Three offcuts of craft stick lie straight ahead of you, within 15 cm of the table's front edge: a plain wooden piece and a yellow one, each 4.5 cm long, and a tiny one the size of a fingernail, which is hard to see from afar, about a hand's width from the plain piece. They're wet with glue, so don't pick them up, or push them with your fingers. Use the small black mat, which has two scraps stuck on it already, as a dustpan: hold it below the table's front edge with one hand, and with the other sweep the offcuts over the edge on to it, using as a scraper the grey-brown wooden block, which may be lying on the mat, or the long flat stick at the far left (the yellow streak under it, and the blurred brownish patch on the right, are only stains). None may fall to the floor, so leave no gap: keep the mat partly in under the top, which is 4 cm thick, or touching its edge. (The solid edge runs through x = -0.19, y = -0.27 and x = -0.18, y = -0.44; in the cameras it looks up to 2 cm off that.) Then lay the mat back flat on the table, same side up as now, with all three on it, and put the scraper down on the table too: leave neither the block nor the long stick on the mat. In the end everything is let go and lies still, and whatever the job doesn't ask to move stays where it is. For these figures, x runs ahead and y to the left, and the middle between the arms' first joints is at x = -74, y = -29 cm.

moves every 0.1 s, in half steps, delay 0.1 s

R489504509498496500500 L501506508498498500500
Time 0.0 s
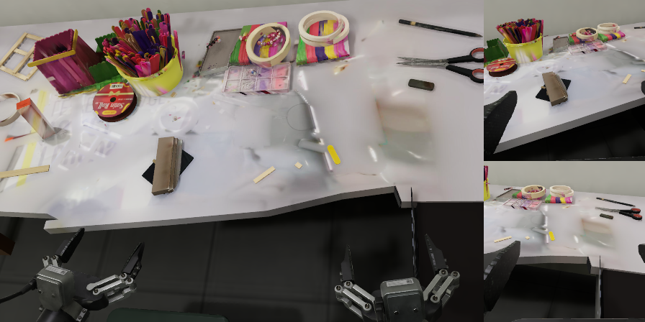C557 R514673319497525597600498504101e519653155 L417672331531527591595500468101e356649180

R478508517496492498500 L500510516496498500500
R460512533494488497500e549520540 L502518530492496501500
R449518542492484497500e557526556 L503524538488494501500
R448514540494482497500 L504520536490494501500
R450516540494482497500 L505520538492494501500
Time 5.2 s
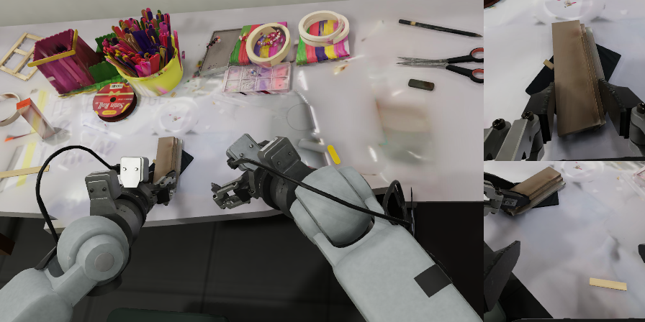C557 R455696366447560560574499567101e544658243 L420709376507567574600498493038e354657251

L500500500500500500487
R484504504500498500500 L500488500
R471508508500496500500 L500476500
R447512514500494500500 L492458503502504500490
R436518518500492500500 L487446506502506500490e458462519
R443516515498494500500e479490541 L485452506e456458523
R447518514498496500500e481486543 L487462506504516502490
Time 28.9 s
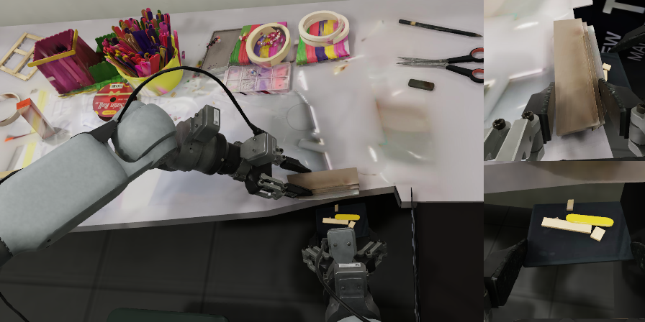C557 R499726345501560580600499499091e560653219 L491705358573568497499497400038e374632295

hold
R501500490 L489500505
R500502482 L477500511500496500490
R501502460 L453500526500488500490
R499502442 L437500532502484500490
R495504454 L458502519500490500490
R492478469 L461500515500492500490
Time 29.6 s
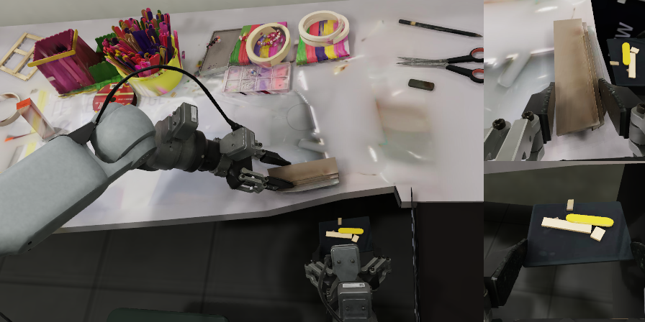C557 R500727337501560580600499499091e562651215 L481705364573568503506498400038e368631293

R497448476 L452498522500488498490
R498458484 L454502522500490500490
R495450495 L456504519500490500490
R500436498 L456500519502488500490
R498438502e509490489 L452502520502488500490
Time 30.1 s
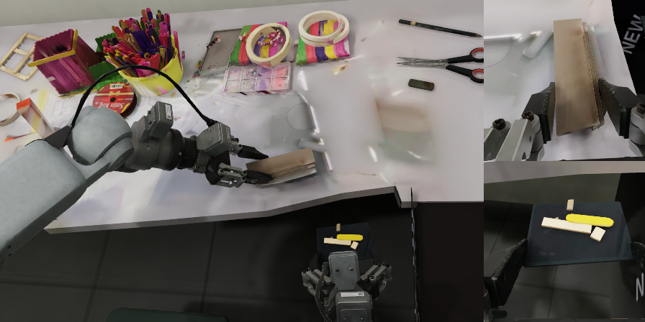C557 R500716332501561579600499499091e566648213 L469704370573567511516498401038e362631290

R499444526e500500502 L456506517500490500490
R503448542 L454508522500488498490
R503456538 L464508518502490500490e486512484
R504478548 L479514509e497514488
R503502560 L498516498
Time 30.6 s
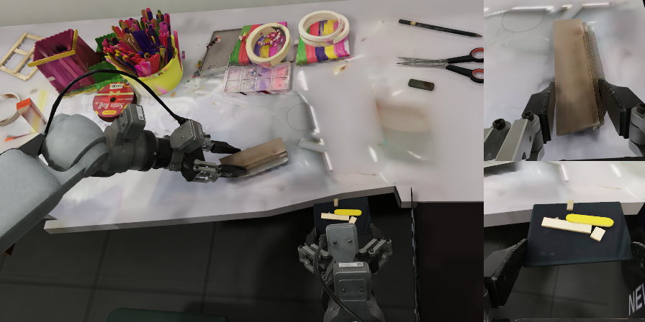C557 R500707339501561580600500499091e566648215 L460705374572567517524499403038e357631287

R510500565 L500516498
R514500567 L500518498
R511504571 L500516498
R510500565 L502516498
R513502557e479514529 L502512498
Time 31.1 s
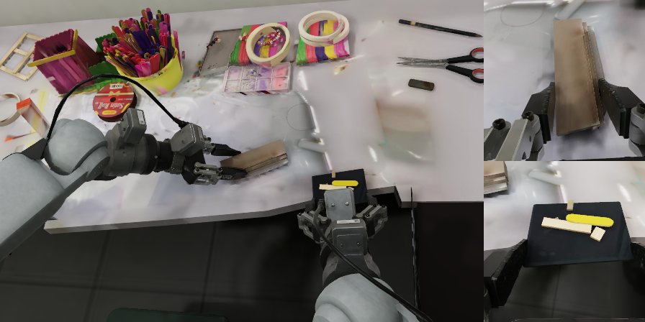C557 R501708355501560580600500500091e561651224 L460708374572567518524499403038e358633286

R510506549e481512524 L502508496
R509506543 L502506496
R508502535 L502506496
R506502530 L502506496
R505500522 L502506496
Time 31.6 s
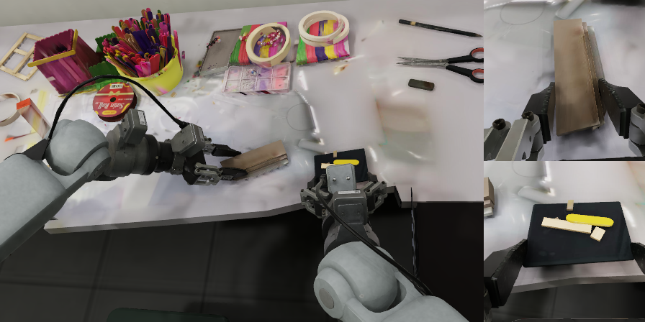C557 R502710364501560580600500499091e558653229 L460708374572567518524499403038e358633286

R503504512 L502504498
R503510506
R501514506
R501514506
R501512506
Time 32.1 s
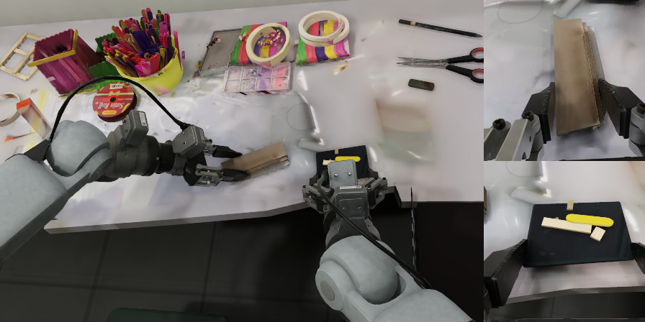C557 R502713366501560580600500499091e556654231 L460709374572567517524499403038e358633286

R500506504
hold
hold
hold
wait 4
R500500500500500500514 L500500500500500500528
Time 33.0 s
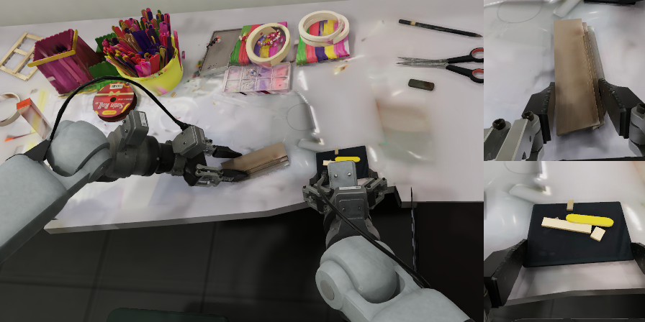C557 R502713367501560580600499499091e556654232 L460709374572567517524499403038e358633286

R500500500500500500511 L500500500500500500528
R500500500500500500509 L500500500500500500523
L500500500500500500507
hold
hold
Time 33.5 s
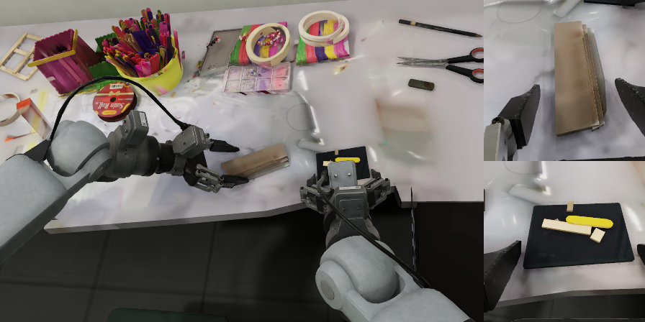C557 R502713367501560580600499499100e556654232 L460709374572567517524499403065e358633286

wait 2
R500490500 L500490500
R500480500 L500480500
R500460496 L494460499
R503444494 L488444499
R502430480 L476430499
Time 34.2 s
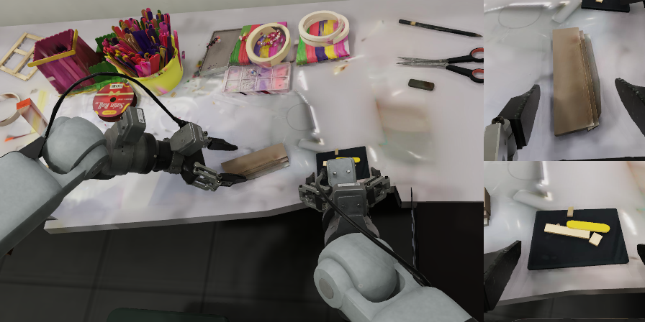C557 R502708366501561579600499499100e558653231 L459704373572568517524499403065e355631285

R500424466 L467424494
R496438466 L467436496
R495454472 L477450495
R498478484e516484498 L491472495
R499492494e512488503 L498486500
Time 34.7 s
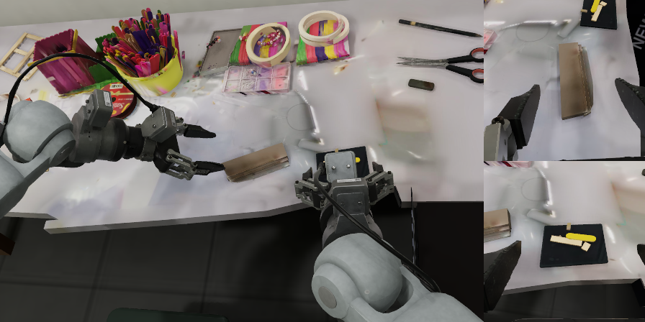C557 R502695360501560580600500499100e562650228 L453691372572567517524499403065e348626283

L500496500
hold
hold
hold
hold
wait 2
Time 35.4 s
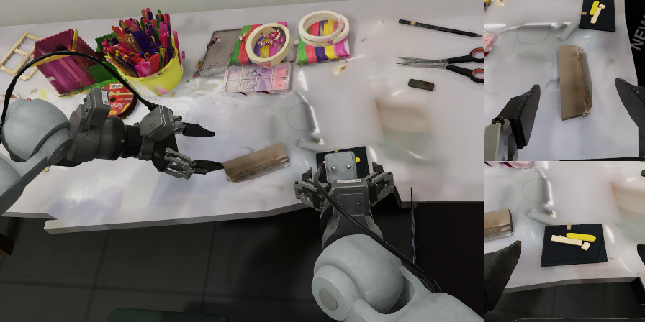C557 R502695360501560580600499499100e563649228 L453691372572567517524499403065e347626283

hold
hold
hold
hold
hold
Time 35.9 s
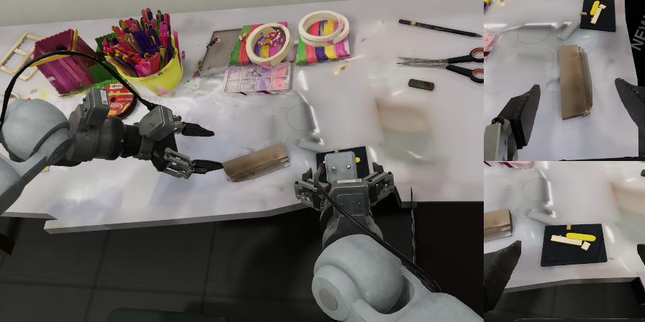C557 R502695360501560580600499499100e563648228 L453691372572567517524499403065e347626283

hold
hold
hold
hold
hold
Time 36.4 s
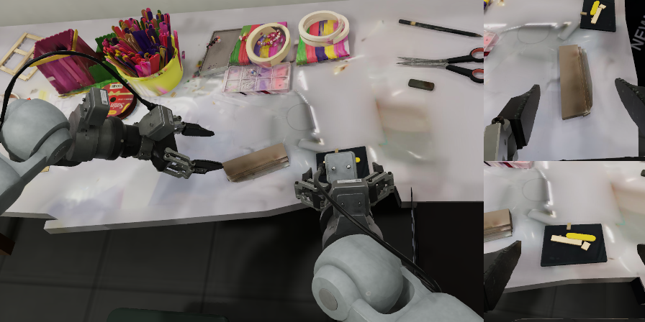C557 R502695360501560580600499499100e563648228 L453691372572567517524499403065e347626283

done
